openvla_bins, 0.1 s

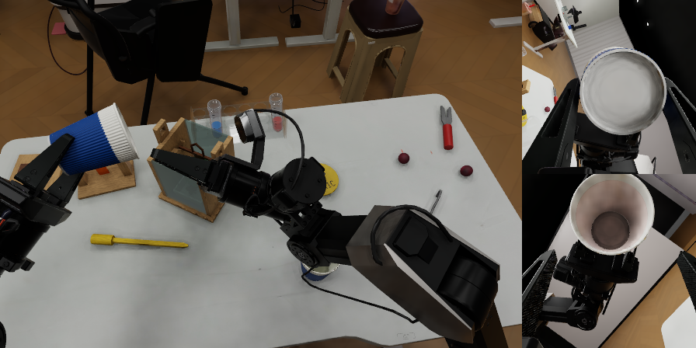R -131 -21 467, -91 -34 -22, -24 2 97, 94. L -233 -26 436, 48 -83 29, 15 -25 -96, 60. Camera 688, 0 -55 -84

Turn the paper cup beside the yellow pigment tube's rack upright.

128 128 128 128 128 128 254 128 128 128 128 128 128 157
